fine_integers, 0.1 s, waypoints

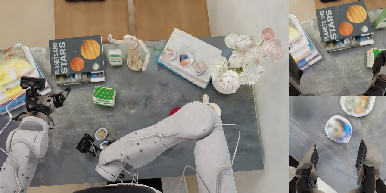R 211 78 52, 13 19 -97, 81 -59 0, 67. L 461 244 234, 82 -12 -56, -16 -99 -3, 120. Camera 252 -68 1183, 15 -2 -99, -8 -100 1
21052,7807,5237,-26910,-13637,-3144,6723,46075,24424,23414,27243,-2494,14459,12020

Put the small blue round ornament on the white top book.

20819,8124,4611,-26766,-13738,-3074,6692,46075,24424,23414,27243,-2494,14459,12020
